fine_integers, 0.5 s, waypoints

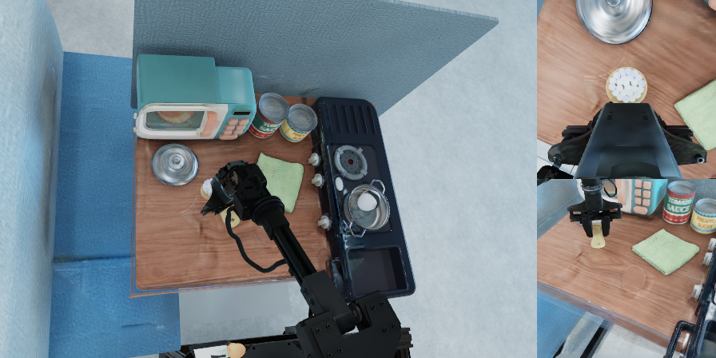R 322 86 56, 1 0 -100, 55 -83 1, 20. Camera 137 253 752, 30 -34 -89, -7 -94 33
32209,8640,5605,30001,9060,155,2001

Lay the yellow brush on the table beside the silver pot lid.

31045,11828,4093,30061,9137,152,572
